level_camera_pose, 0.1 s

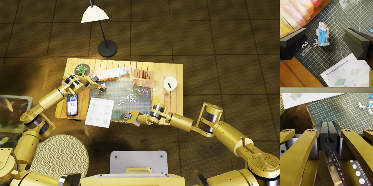R -137 1342 304, -52 82 23, 42 0 91, 2. L -290 1303 525, 26 93 26, 72 0 -69, 66. Camera 1379, -1 94 34, 100 2 0
R466835326448582523542500591002 L427826381526593526572500431066

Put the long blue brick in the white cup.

R466832326448582524541500591000 L427826381525593526572500431068
